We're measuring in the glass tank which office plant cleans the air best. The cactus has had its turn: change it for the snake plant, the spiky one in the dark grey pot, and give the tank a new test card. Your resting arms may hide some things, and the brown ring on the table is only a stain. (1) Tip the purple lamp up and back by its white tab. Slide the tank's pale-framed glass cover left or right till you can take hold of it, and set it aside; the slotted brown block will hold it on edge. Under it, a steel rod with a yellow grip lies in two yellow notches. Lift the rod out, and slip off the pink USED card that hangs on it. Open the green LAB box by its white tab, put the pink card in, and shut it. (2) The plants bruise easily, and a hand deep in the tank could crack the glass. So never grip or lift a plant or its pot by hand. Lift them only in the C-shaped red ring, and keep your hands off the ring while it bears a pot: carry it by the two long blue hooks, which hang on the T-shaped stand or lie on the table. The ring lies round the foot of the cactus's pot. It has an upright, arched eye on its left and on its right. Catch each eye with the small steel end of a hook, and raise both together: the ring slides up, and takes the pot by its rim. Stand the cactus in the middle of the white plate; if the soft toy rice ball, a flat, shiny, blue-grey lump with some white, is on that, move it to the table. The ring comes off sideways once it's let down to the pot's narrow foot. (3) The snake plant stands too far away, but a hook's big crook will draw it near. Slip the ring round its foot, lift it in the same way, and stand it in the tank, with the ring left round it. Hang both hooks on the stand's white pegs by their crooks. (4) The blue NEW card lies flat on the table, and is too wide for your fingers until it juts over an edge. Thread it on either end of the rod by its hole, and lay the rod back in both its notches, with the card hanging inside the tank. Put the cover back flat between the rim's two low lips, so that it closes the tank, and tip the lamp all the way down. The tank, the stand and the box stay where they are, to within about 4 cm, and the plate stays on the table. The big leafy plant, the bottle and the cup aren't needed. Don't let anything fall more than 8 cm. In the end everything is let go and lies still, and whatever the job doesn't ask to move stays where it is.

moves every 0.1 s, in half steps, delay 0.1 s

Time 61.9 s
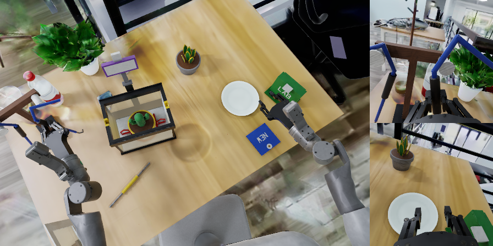C572 R570714347449525582576469557040e626684216 L391695315443508582577471557016e449693183

R459502476508498500500e477512479 L498442479495512488490
R457498475513500499500 L505442476489520480490
R463502477508500500500 L497442480495514490490
R461502476508500500500 L507444483493514490490
R453498474513500498500 L525448484487522480490
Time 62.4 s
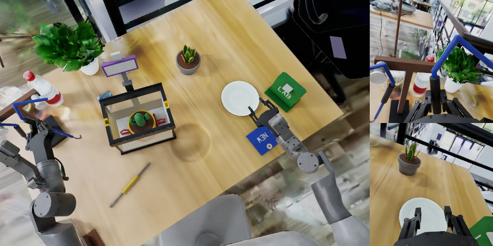C572 R561715342450519585576462553040e621686212 L393682311457522588580463548016e444690180

R443502467513498498500 L534428489490524483490
R445502468513500498500 L544436498490524483490
R464502479508500500500 L529460502495514490490
R470502481506498502500 L533472507497512495490
R471502484508500500500 L559486513493516490490
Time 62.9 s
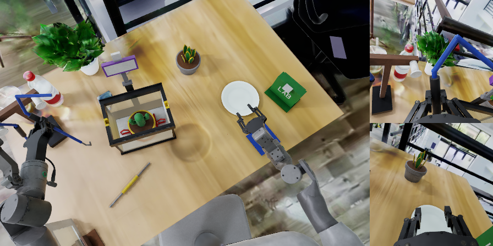C572 R551716336451511586575454548040e617688208 L402672310479536591581455537016e437688185

R462504479508500500500 L566482517493518490490
R470506481506500500500 L567486521496518493490e461474505
R477504485 L568496524495516495490e455468496
R482504489504500501500 L569510522493514496490
R488500492 L546504515497510497490
